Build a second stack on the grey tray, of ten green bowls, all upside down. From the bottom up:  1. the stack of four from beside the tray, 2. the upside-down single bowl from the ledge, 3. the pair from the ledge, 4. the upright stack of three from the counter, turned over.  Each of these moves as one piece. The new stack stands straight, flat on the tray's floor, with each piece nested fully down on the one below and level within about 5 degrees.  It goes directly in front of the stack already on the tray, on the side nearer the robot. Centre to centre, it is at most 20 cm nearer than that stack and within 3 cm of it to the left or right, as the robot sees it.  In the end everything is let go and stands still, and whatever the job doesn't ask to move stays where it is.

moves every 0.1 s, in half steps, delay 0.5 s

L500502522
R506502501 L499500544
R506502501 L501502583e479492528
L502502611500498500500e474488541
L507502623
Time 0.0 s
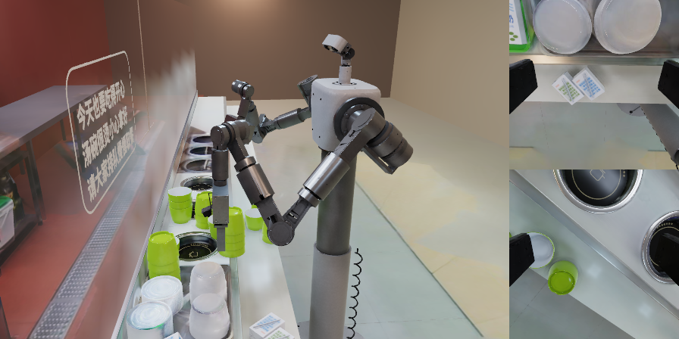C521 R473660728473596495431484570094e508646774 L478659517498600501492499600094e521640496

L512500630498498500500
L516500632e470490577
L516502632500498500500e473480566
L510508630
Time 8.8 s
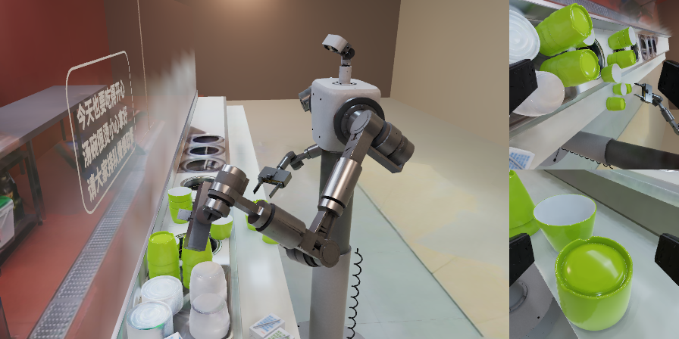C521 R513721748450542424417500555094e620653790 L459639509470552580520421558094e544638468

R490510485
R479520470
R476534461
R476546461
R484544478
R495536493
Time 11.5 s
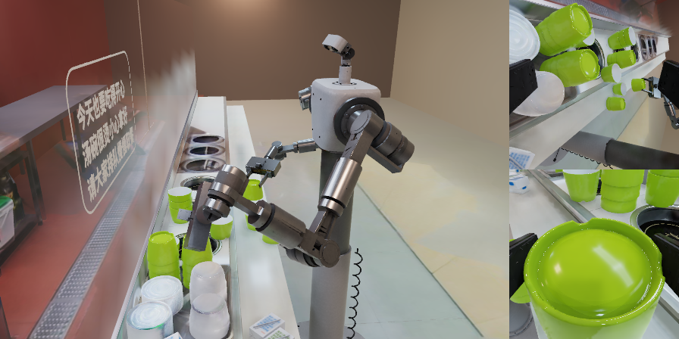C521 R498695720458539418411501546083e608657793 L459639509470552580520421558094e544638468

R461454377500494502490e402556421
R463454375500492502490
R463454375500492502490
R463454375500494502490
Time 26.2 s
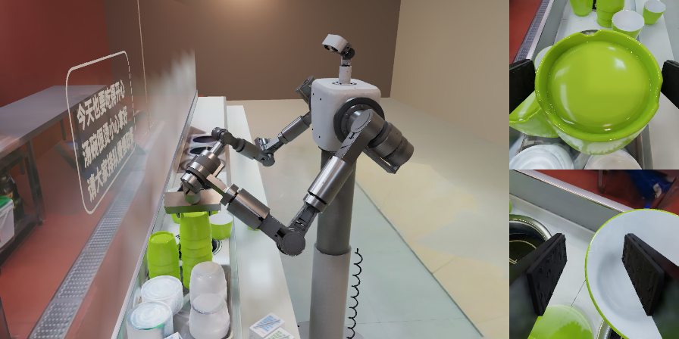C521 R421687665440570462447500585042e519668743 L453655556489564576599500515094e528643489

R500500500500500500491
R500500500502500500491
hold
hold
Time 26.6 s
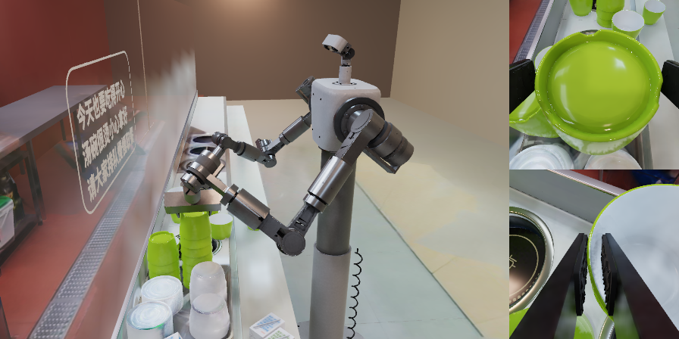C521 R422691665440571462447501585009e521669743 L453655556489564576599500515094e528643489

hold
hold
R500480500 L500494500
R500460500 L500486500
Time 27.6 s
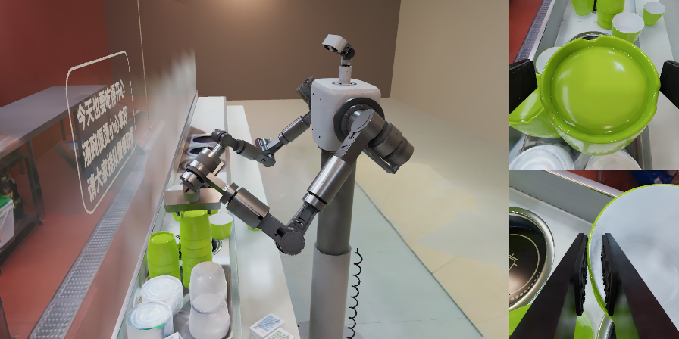C521 R422687666441572464448500585009e519668742 L453653557489564576599500515094e527642489

R506466464439516486491 L503450547504480484500
R514466467441516488491 L501458552506478481500
R523464472439514490491 L502464557506476481500
R529462475439512490491 L502466557506474481500
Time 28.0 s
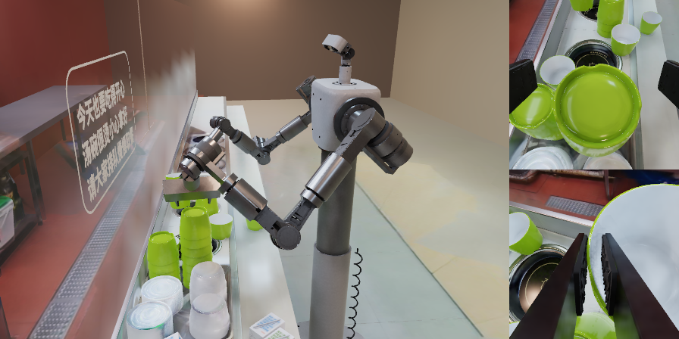C521 R420666662441565452455523587009e515665738 L453643558488563576598497518094e524638490

R532462479437512489491 L502466557506476479500
R536464480437510491491 L502464557506476479500
R536464482437508491491 L502464559506476481500
R536462482437506489491 L504464559506476481500
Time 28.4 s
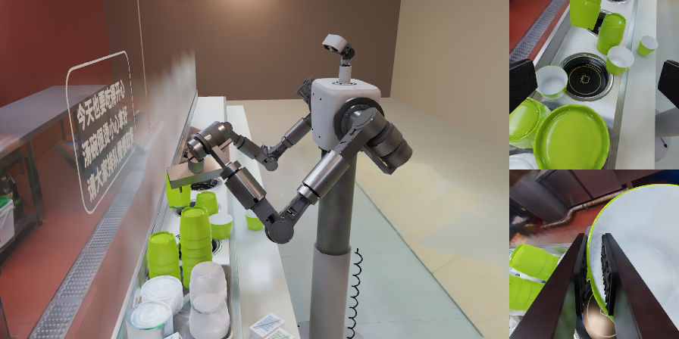C521 R421658654439545435469562572009e525671732 L454633568485562577593483532094e520636494

R536466484437500489491 L504464559506474481500
R532466485435498489491 L502464559506474481500e474488558
R530464487435496487492 L502466559506476479500e473486562
R532460487435492487492 L502464559506476479500
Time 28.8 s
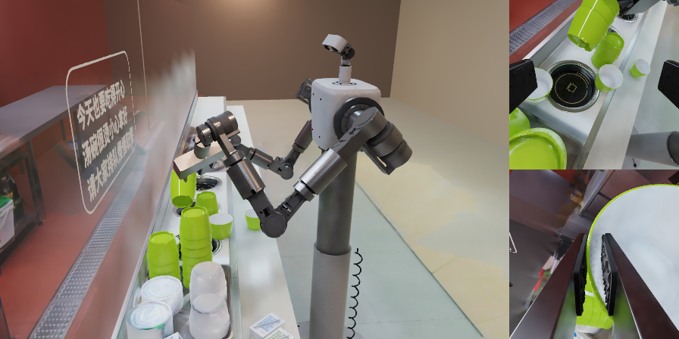C521 R429651649436517425478589539009e544679724 L454626580480562576581466548094e516635501

R531458491437488485492 L502466553504478482500
R531458491437488485492 L503470549504480484500
R529460491441488486492 L502476540503484486500
R527462491445486486492e525490468 L503480532503488490500
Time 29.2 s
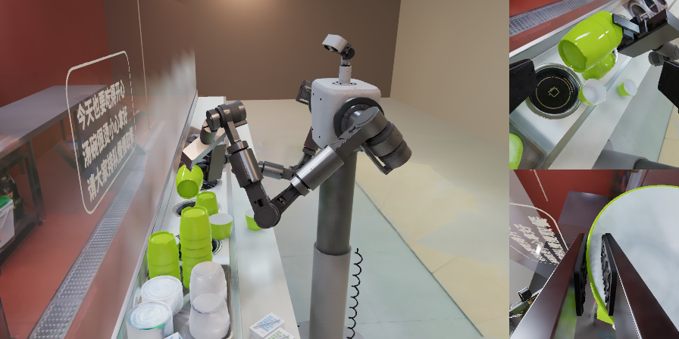C521 R436644646436486425485599495009e560682712 L455618592475562575563451561094e511633511

R519472496461490490492e515500496 L502486522503490492500
R512482497475494493492 L500490516503494494500
R504492500488496497492 L499494506
Re500502504 Le499494494
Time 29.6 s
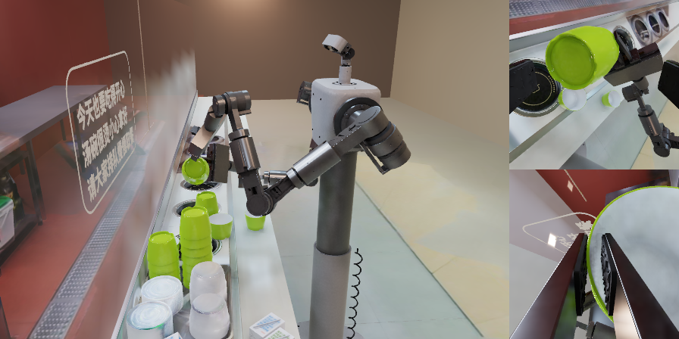C521 R442635643438460433496587451009e569679699 L455612603472563573545441567094e507629522

hold
hold
hold
hold
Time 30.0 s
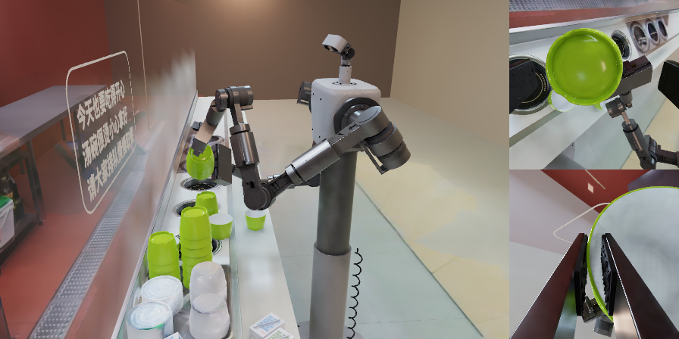C521 R445631642438448441505572431009e572678695 L455609607471563572538438569094e505627526

hold
L497516506
L495532512
L494542519
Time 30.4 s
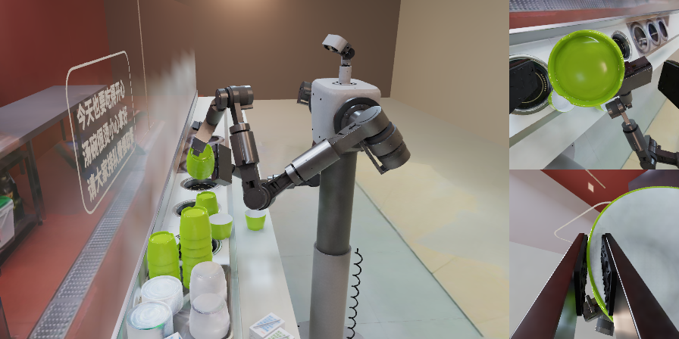C521 R445631642439448441505572431009e572678695 L455609607471563572538438569094e505627526

L493542527
L495534526
L498526522e505510494
L499514512500500500460e501500486
L498504502498498500460
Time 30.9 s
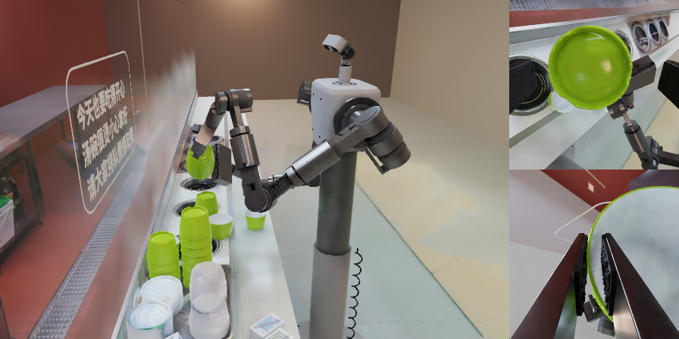C521 R445630643439448441506572431009e572678695 L455613609471563572538438569094e506629526

L500500500500500500460
L500500500500500500460
L500500500500500500460
hold
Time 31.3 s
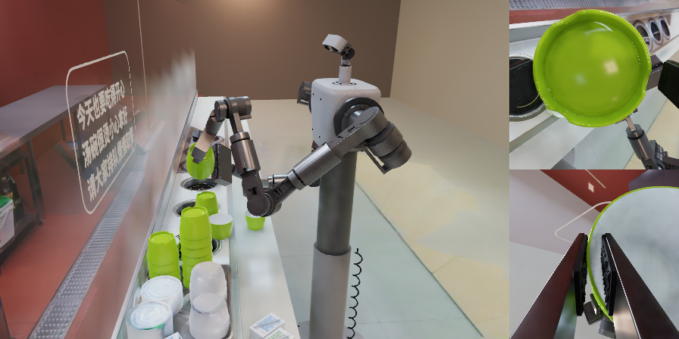C521 R445630643439448441506572430009e572678695 L453619614471563572538438569088e508633527

R502500500500500500540
R500500500500500500540
R504516515500500500540 L501486486498498500490
R507532531500500500540e510516543 L505472472496498500490
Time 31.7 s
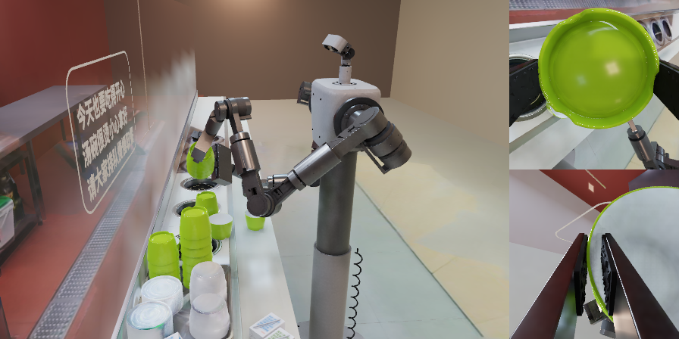C521 R445630643439448441506571430009e572678695 L453619614470563572537439569081e508633526

R514556560506502501537e514526574 L502462458476492495490
R519578582512500501517 L499462450455484489490
R520552573536500506500 L504454424451486491490
R520516556559502510500 L514452401453492489490
R523504549569502513500 L522474384465498492490
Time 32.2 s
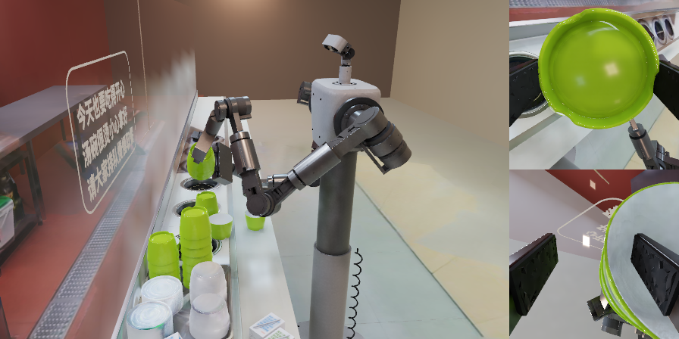C521 R446630644440446441505571429066e572679697 L454618612471565571536439571081e507630526

R521504548569500513500 L527492380476504495490
R519502544565500515500 L527510376481508494490e509502455
R515500544563502515500 L523514376481508494490e510510459
R511500533547502511500 L497518391471508493490
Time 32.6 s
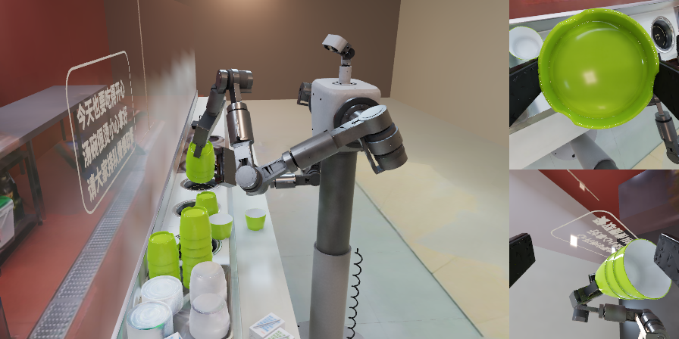C521 R450641658441456433503582443093e575684718 L455611598472584546526460588081e499610524

R507500525531500507500 L470518402463510492490
R503502510516500504500e488492519 L460510441469506493490
R500500504e498500498 L461504472476502495490
L479500492488500499490
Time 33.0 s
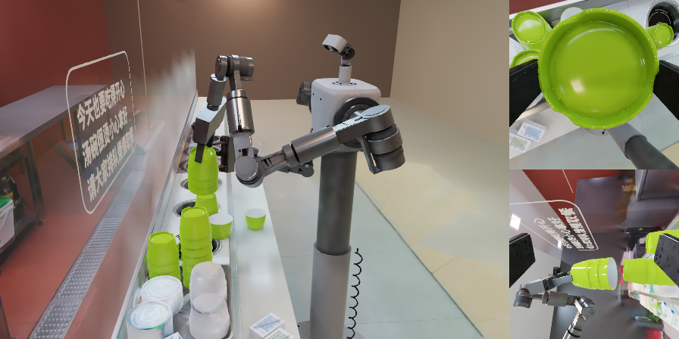C521 R455641667444487418495599487093e569683750 L460610573477593530528477593081e499600515

L494498497e496500516
Le499506512
hold
hold
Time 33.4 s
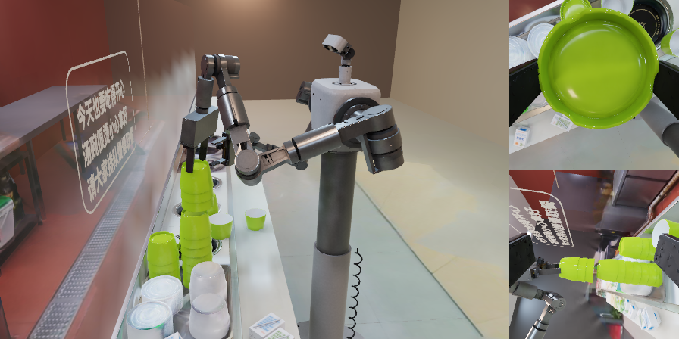C521 R456640672444500417491599507093e564680763 L455614556484598509533496594081e499595510

hold
L498514498
L498530496
L500548496
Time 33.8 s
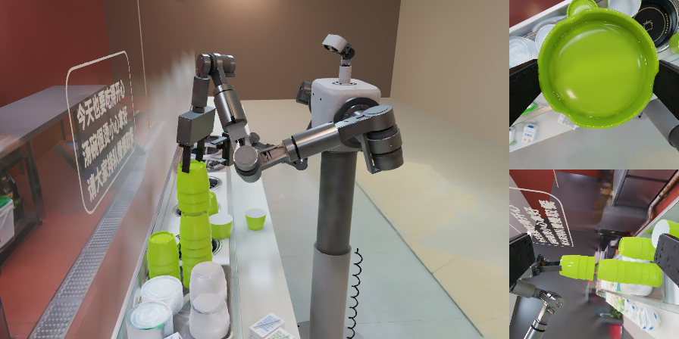C521 R456640672444500417490599507093e564680763 L454614556484599506532499595081e498593513

L500560498
L500556500e507556507
L500546500e507550511
L500534502
L500526500
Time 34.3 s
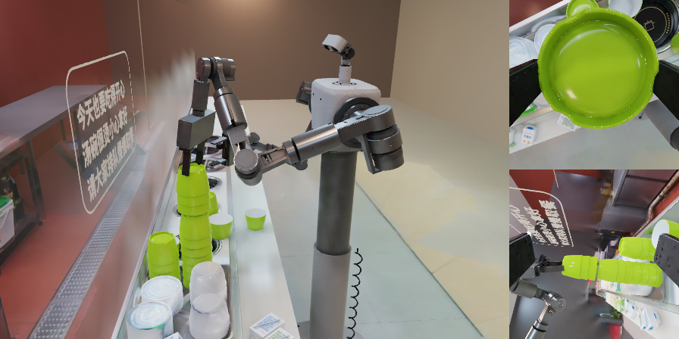C521 R456640672444500417490599507093e564680763 L453617556484598506532499595081e499597512

L500514500500500500514
L500504500500502500514
L500502500500502500511
hold
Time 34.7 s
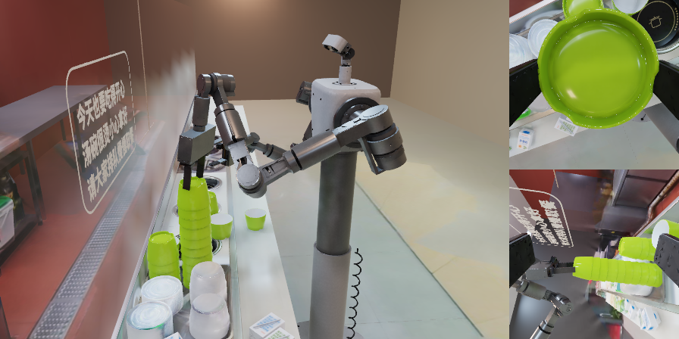C521 R456640672444500417490599507093e564680763 L453628555484599506532499595081e500606512

hold
hold
L500484500
L500466500
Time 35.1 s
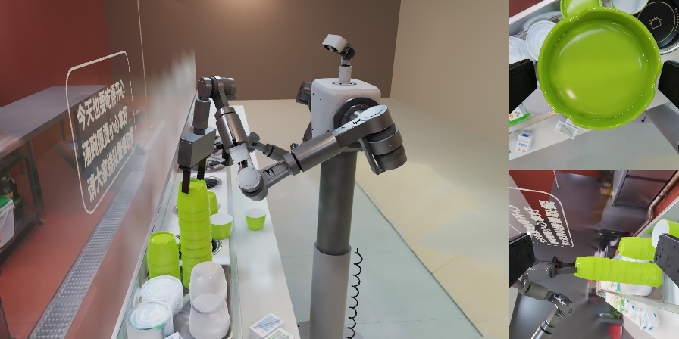C521 R456640672444500417490599507093e564680763 L453630555483598506533499594094e500608512

L504442484
L507426469
L514448441
L521478418
L517494431
L511498455
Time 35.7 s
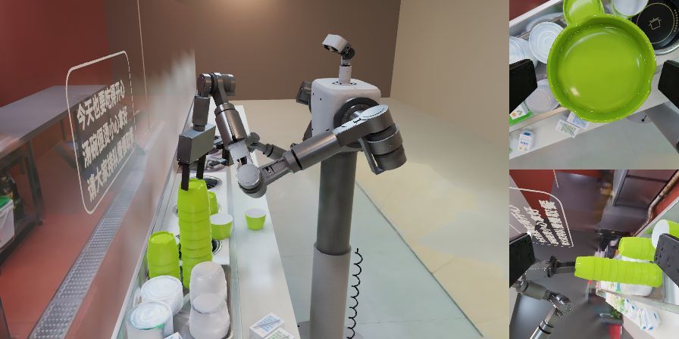C521 R456640672444500417490599507093e564680763 L453626555483598506533500594094e500605511

L506500481
L503500494
hold
hold
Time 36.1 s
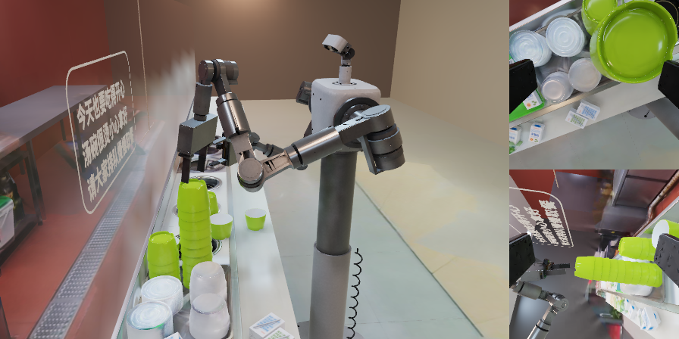C521 R456640672444500417490599507093e564680763 L456617542483598506533500595094e501600505

hold
hold
hold
hold
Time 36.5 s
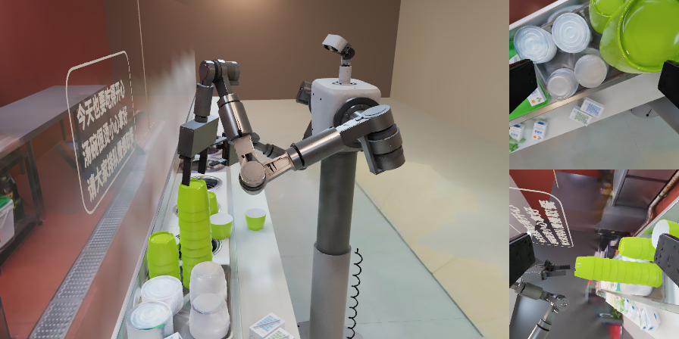C521 R456640672444500417490599507093e564680763 L457616538483598506533500595094e502600501

hold
hold
hold
hold
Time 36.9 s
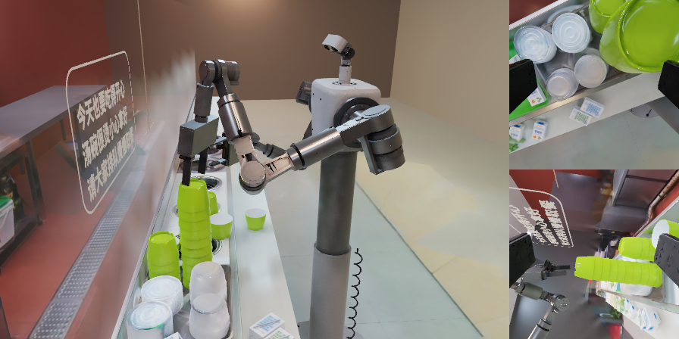C521 R456640672444500417490599507093e564680763 L457616538483598506533500595094e502600501

hold
hold
hold
hold
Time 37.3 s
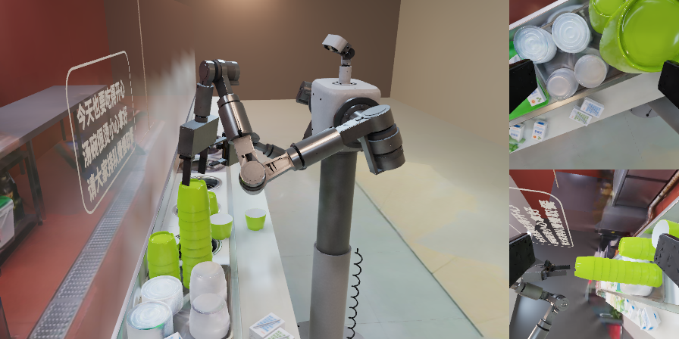C521 R456640672444500417490599507093e564680763 L457616538483598506533500595094e502600501

done
